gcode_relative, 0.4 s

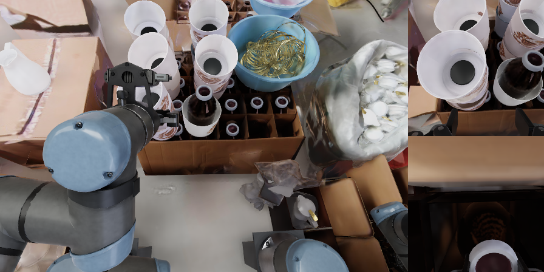R -14 -614 313, 0 8 -100, -100 -4 -1, 48. L 347 92 706, 62 -3 -78, -5 -100 0, 69. Camera 75 -9 1151, 42 -4 -90, -4 -100 2

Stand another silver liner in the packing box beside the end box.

T1 G91 G1 X0.2 Y3.0 Z-47.6 A-1.1 B0.2 C0.0 S8.2
T2 G91 G1 X0.0 Y0.0 Z0.0 A0.0 B0.0 C0.0 S70.3
